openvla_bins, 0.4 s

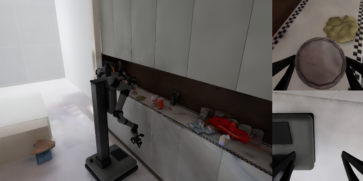R 5 621 2024, 6 92 39, 67 25 -70, 89. L -15 -42 2332, 63 75 -21, -58 28 -76, 90. Base. Camera 849, 0 -94 -34

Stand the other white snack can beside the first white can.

128 128 128 128 128 128 253 128 130 129 128 126 129 254 128 128 128
